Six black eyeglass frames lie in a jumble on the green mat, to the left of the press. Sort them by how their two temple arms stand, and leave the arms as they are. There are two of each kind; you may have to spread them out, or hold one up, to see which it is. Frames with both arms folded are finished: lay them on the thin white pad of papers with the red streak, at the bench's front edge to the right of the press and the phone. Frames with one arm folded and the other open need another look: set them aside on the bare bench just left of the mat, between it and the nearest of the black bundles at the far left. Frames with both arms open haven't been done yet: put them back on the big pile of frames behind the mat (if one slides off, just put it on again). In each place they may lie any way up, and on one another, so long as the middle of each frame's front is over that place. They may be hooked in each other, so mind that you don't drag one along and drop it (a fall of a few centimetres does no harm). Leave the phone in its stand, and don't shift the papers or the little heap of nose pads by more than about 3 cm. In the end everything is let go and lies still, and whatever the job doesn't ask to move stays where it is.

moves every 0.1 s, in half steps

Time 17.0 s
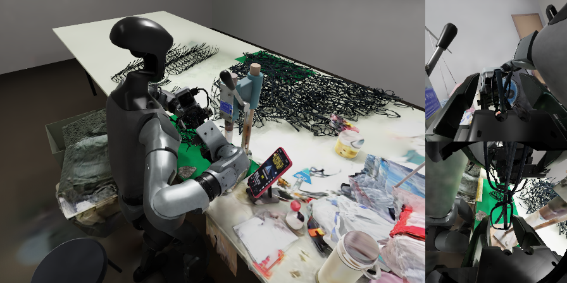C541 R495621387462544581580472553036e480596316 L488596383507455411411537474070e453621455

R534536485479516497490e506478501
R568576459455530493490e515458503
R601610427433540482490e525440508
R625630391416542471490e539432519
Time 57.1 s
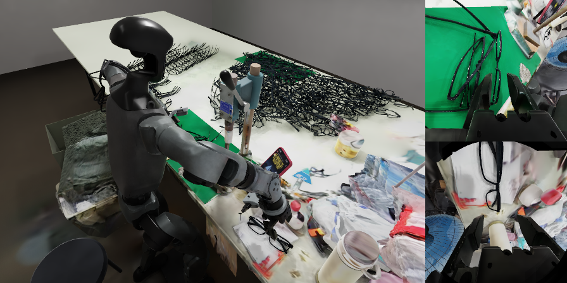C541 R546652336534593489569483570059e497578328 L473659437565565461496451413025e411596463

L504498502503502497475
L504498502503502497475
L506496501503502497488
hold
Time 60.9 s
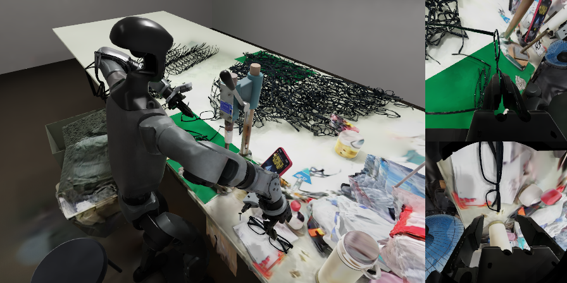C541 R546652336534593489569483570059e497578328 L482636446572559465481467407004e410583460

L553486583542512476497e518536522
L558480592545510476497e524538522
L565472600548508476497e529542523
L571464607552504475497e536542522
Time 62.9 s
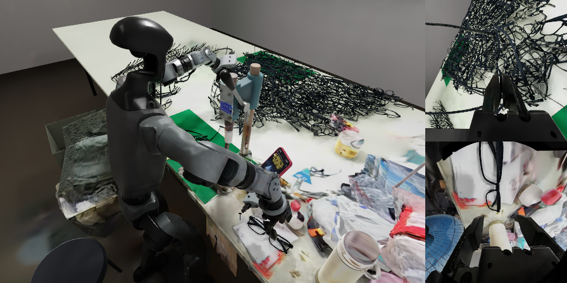C541 R546652336534593489569483570059e497578328 L525624503570566525483550415003e457598461

L505488503509494514497e529482481
L506486501508496509497e521484485
L507484499507498505497e515486490
L507482499e508490494
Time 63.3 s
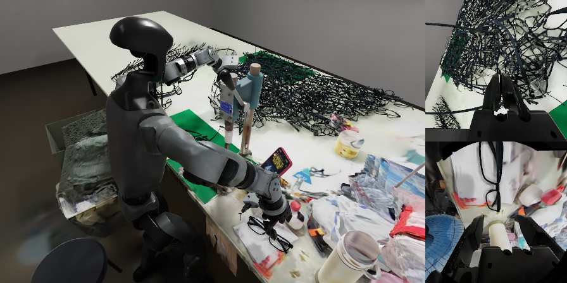C541 R546652336534593489569483570059e497578328 L525625504565570528482550415003e460596459

L509480498
L510480497506502498497
L510480497
L510480497506502498497
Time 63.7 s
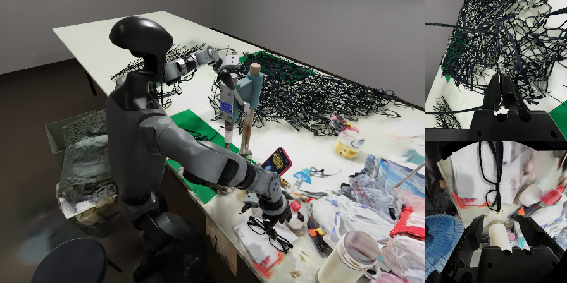C541 R546652336534593489569483570059e497578328 L525624504566570528482551416003e461596459

L509484498
L504490499
L503494500
hold
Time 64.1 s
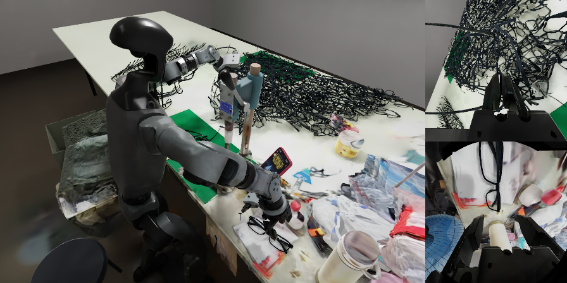C541 R546652336534593489569483570059e497578328 L526623503566569529482552417003e461595459

hold
hold
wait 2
L500510500
L500522500
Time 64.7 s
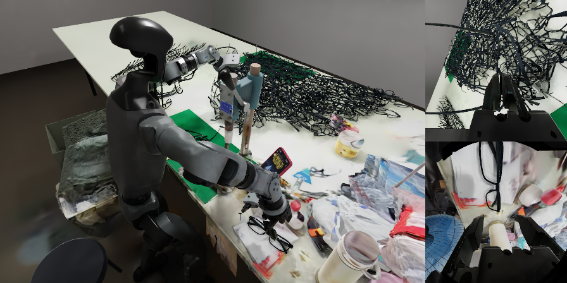C541 R546652336534593489569483570059e497578328 L526623504566569530482553417003e461596459

L500528497
L500528497
L500516497497500500532
L500508500497500500532
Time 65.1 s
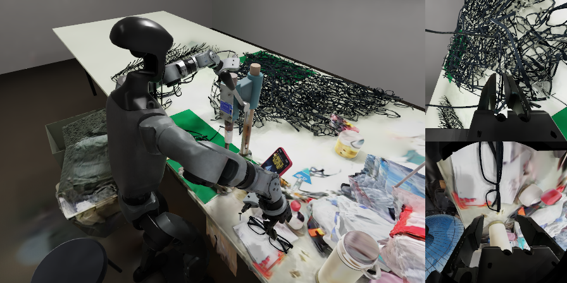C541 R546652336534593489569483570059e497578328 L526627504565569530481554418020e461598459

L499506498497500500523
L500502497499500498505
hold
L497506500
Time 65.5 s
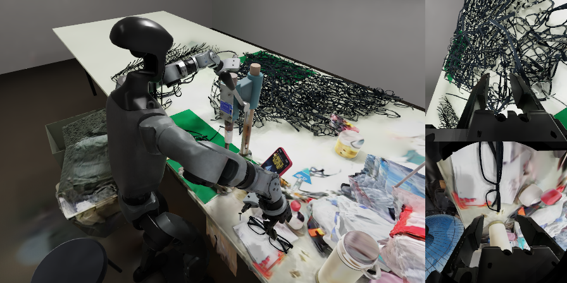C541 R546652336534593489569483570059e497578328 L526627503566569530481554418034e460598459

L497506503
L493492498
L489480496
L490472488
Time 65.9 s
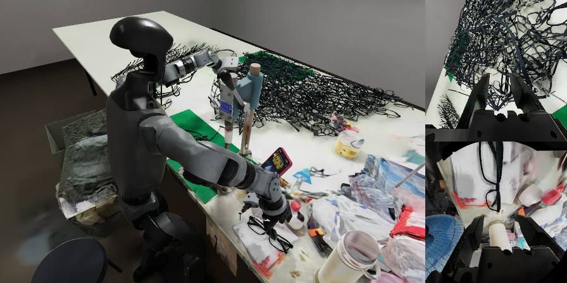C541 R546652336534593489569483570059e497578328 L524625504565569531482554418034e459598460

L491472486
L490472488
L488472489
L488470489
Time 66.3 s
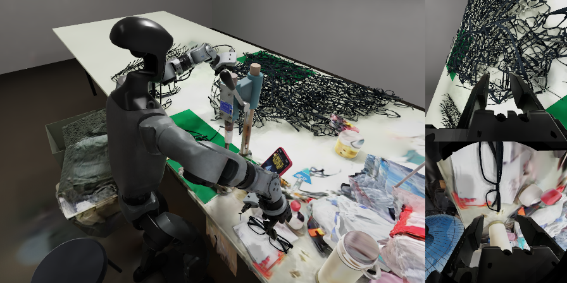C541 R546652336534593489569483570059e497578328 L522621503565569531482554418034e456597462

L490468488
L495478491
L499488493
L502496496
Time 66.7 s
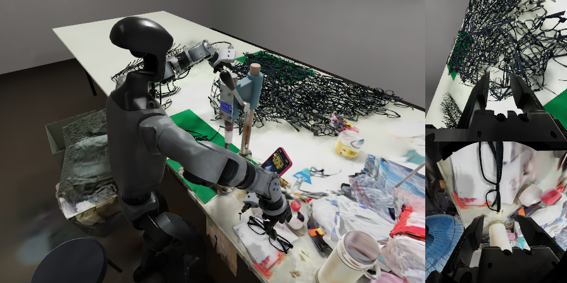C541 R546652336534593489569483570059e497578328 L521617502565569531482553417034e455596463

L502496496
L500496497
L500496497
L502496499
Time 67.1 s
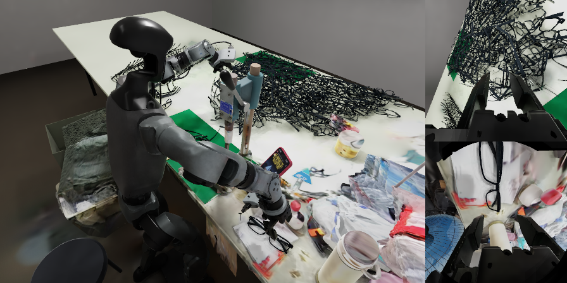C541 R546652336534593489569483570059e497578328 L521617502566569530482553417034e454596463

hold
hold
hold
hold
L503500497500502500500e500500500
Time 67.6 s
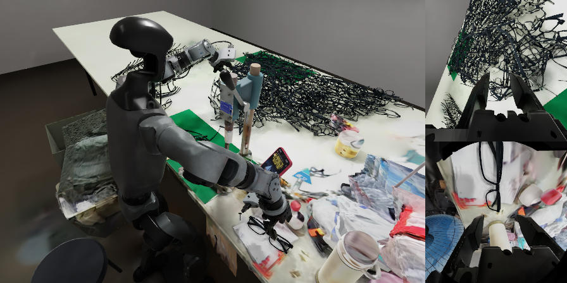C541 R546652336534593489569483570059e497578328 L521616502566569530482553417034e455596463

L506496492506508501500e500500500
L516488484514518501500e498500501
L524480472525528502500e498502501
L529480463534536506500e497502503
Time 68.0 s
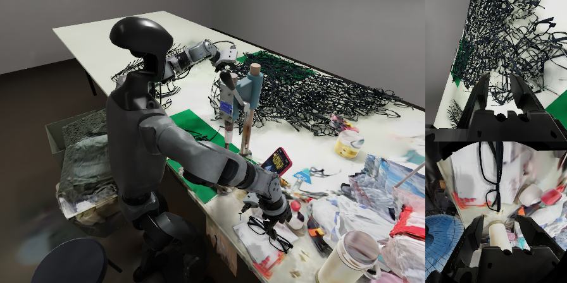C541 R546652336534593489569483570059e497578328 L524614498569567527472559425034e455596463

L533478449542546507500e494504502
L533484436547554510500e494504502
L531488422553564511500e493506504
L527502407557570515500e493506504
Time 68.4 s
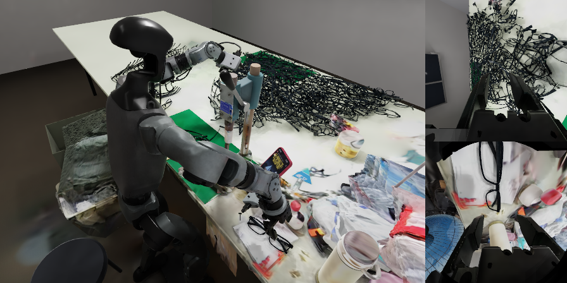C541 R546652336534593489569483570059e497578328 L530611485574564520447574458034e454597463

L518514394559576518500e493508504
L507528383562580521500e493506504
L491542380564584524500e491508505
L474556378565586529500e493506504
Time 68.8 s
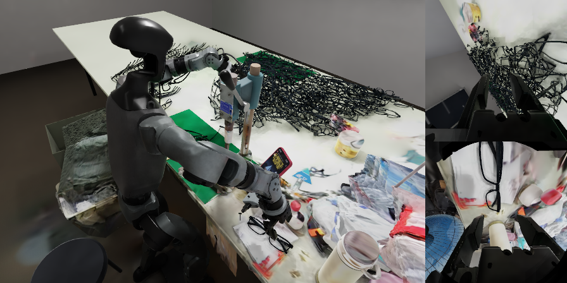C541 R546652336534593489569483570059e497578328 L531616464572569507431570517034e453597464

L459568381567588530500e493508504
L442576392565588532500e490508503
L428582407565588532500e490508503
L415584422564586533500e490508503
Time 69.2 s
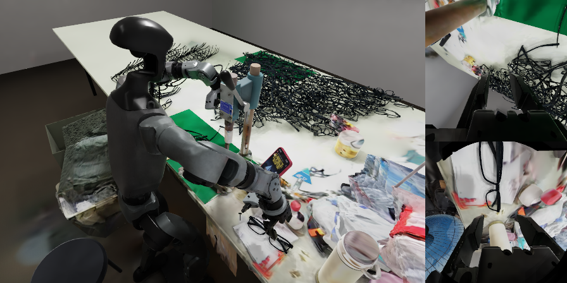C541 R546652336534593489569483570059e497578328 L521629445559581500447539575034e451598464

L408584439562584531500e490508503
L405578454560582528500e490508503
L405572470557578528500e490508503
L407564481554574525500e491506502
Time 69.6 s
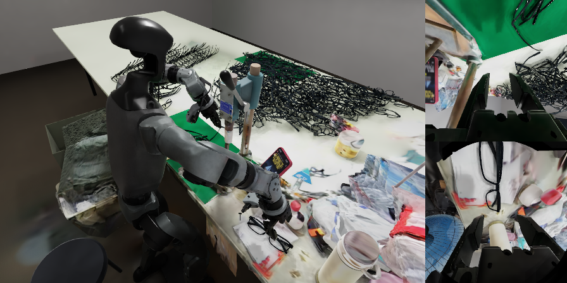C541 R546652336534593489569483570059e497578328 L504642437545589503489502599034e450599465

L414554493550568523500e491506502
L422546500545562520500e491506502
L434538505538554518500e493508501
L442530509533546514500e491508502
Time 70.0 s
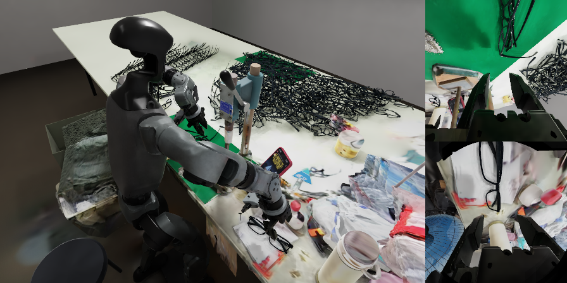C541 R546652336534593489569483570059e497578328 L491648437538592512527477593034e449600465

L455522509525538511500e493506501
L467516507519528507500e494504502
L478512505512516505500e496504501
L487510503505506503500e497504500
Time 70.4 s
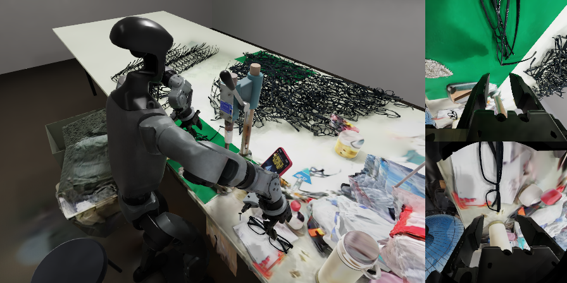C541 R546652336534593489569483570059e497578328 L486650438536592516543469585034e449600465

L494506502
L498504501
L497504500
L497504500
L497504500
L497504500
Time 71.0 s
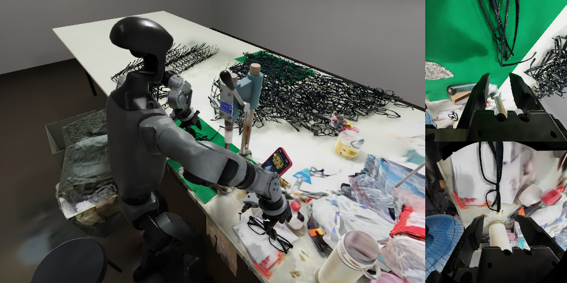C541 R546652336534593489569483570059e497578328 L486651438536592516543468584034e448600465

hold
hold
hold
hold
L507510505499500498488
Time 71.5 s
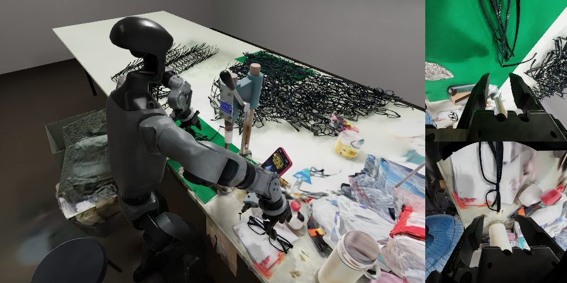C541 R546652336534593489569483570059e497578328 L485651438536592516543469585031e448601465

L510520509499500498488
L514522514500500497493
L519520513
L519522510
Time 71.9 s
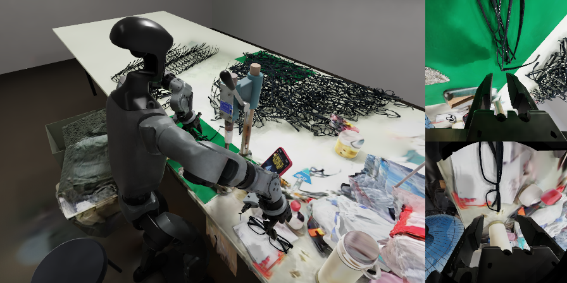C541 R546652336534593489569483570059e497578328 L487656439536592515543470585023e447604465

L519526510500500497500
L515520508
L516520510
L516522507
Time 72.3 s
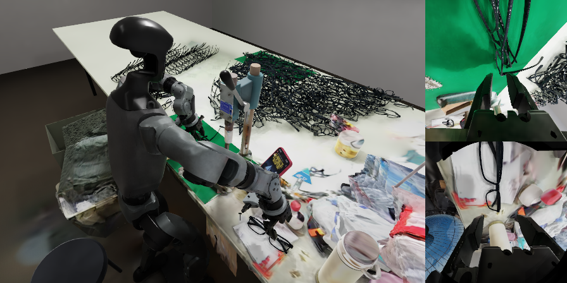C541 R546652336534593489569483570059e497578328 L489660441536592514543470585023e447606465

L514518507
L511514507
L508512504
L507508502
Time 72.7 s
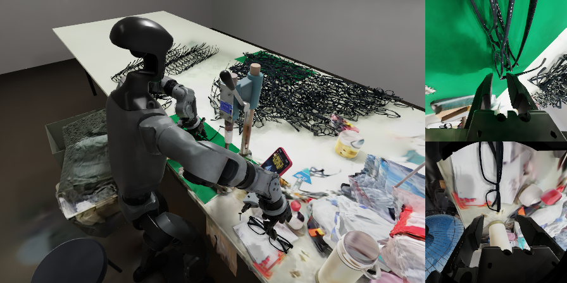C541 R546652336534593489569483570059e497578328 L491663441537592515543469585023e448608464

L504504502
L501502502500500500477
L500500500500500500477
L500500500500500500490
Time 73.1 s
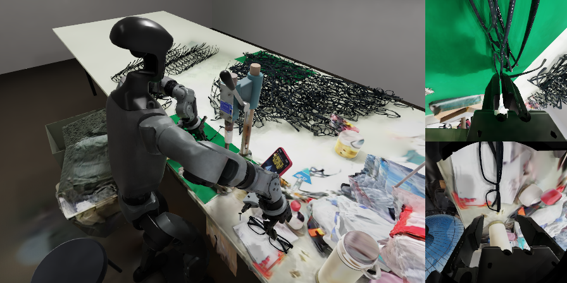C541 R546652336534593489569483570059e497578328 L491663442537592515543469585004e448609464

hold
hold
hold
L498488501
L497478505
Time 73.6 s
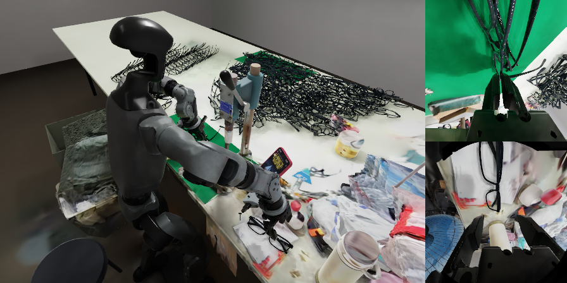C541 R546652336534593489569483570059e497578328 L491663442537592515542469585003e448608464

L498476507
L498472501
L500466503
L501458504
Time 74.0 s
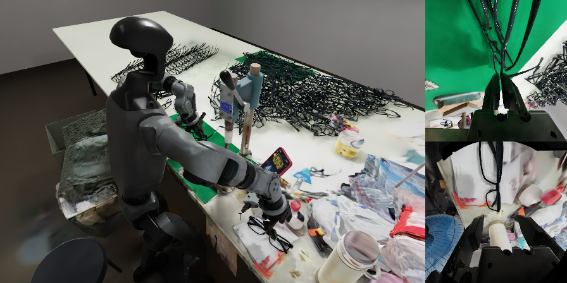C541 R546652336534593489569483570059e497578328 L490658443536592515542469585003e447605465

L502458506
L494464499
L493464501
L494464499
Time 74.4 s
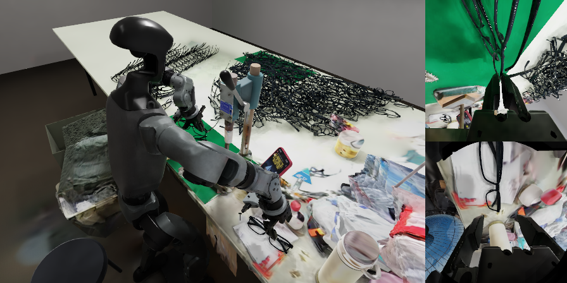C541 R546652336534593489569483570059e497578328 L490652444537591516542468585003e446600466

L493466498
L493466498
L493466498
L493464498
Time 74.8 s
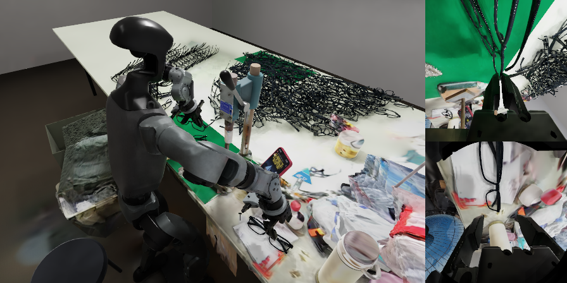C541 R546652336534593489569483570059e497578328 L489646445537591516542468585003e445596467

L494464499
L494472499
L496486498
L499494498
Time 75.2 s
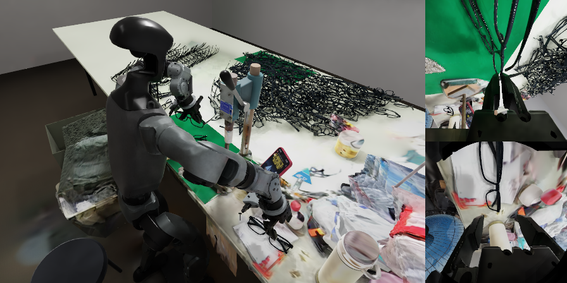C541 R546652336534593489569483570059e497578328 L488643445537592516542469585003e445593467

L502496499e500488500
L502496499e500488500
hold
hold
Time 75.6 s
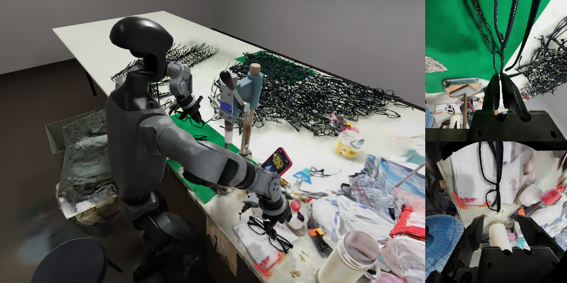C541 R546652336534593489569483570059e497578328 L487642444536592515543470585003e445592467

hold
hold
L497504513501494504497e500494500
L484516547501480517497e493484501
L464528592503460532497e484472500
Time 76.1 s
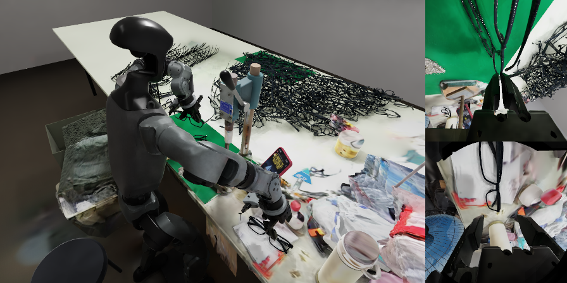C541 R546652336534593489569483570059e497578328 L486643449531594517538472588003e444590467

L440532628502442543497e479466499
L421528636499432543497e476468499
L415518620498434535497e476474499
L431510583499450524497e482482500
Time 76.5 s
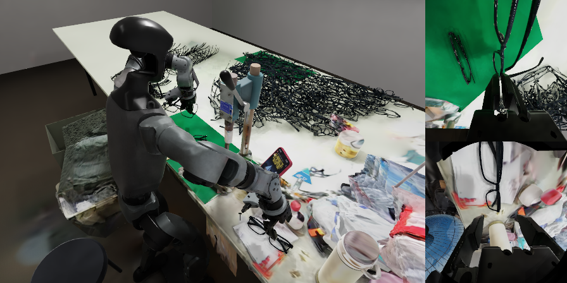C541 R546652336534593489569483570059e497578328 L475647470502597524508476597003e440585467

L461504540499474514497e492492499
L483502514499490506497
L494500505
L497500503
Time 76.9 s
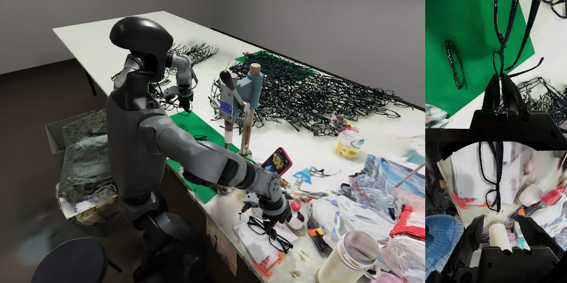C541 R546652336534593489569483570059e497578328 L471647473497597523502477597003e439584467

hold
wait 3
L499504511502496499497e498500501
L495512538509488495497e493502501
L490524579521478491497e486504502
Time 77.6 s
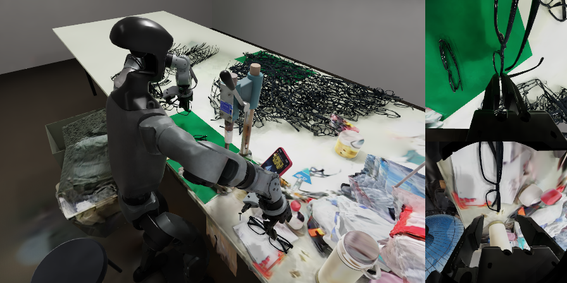C541 R546652336534593489569483570059e497578328 L470649477497597526497474597003e438584467

L476532616531472487497e480506504
L463532643538474487497e474508503
L447524653544484490497e471508503
L438516645545496494497e473508502
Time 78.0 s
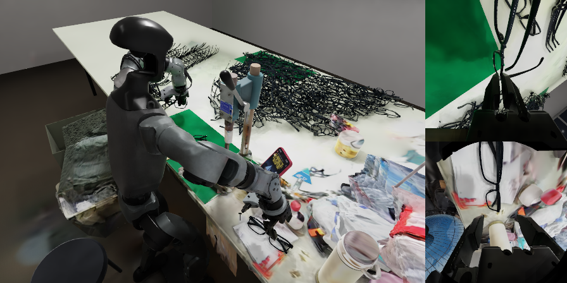C541 R546652336534593489569483570059e497578328 L463654500499589546482455587003e434585467

L437508625538506499497e473506502
L444504593529512504497e479506499
L462502560519512505497e487504500
L480502529508508504497e493502501
